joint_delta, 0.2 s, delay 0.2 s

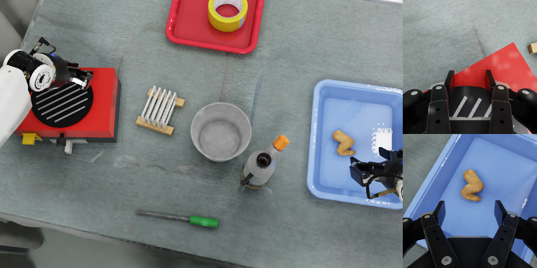R joints -33 -47 42 -66 34 -23 38, 477 -365 115, 50 29 -82, 50 -86 0, 69. L joints -49 36 -48 -52 -34 -12 -49, 545 341 126, 48 -15 -86, -31 -95 -1, 40. Camera 156 -42 1052, 30 6 -95, 21 -98 0

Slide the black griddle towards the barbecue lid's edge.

R500500500500500500500501 L552550513412515531492499
